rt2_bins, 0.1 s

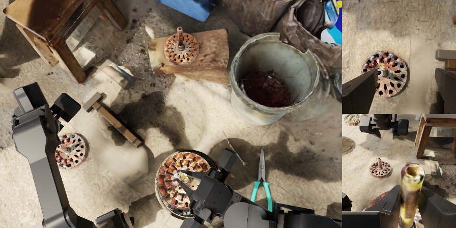R 126 108 366, 47 78 -41, 86 -51 2, 12. L 282 489 218, 28 39 -88, 81 -59 -1, 56. Camera 75 86 980, 30 8 -95, 2 -100 -8

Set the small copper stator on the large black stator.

0 128 128 128 128 128 128 255 128 128 128 128 128 128 87
